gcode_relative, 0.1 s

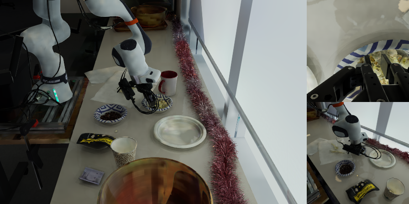R 490 -176 24, 28 13 -95, -33 94 3, 22. Camera 463 -1282 738, 2 85 -53, 100 -3 0

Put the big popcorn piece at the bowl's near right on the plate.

G91 G1 X-0.4 Y0.2 Z-0.2 A0.0 B0.0 C0.0 S22.3
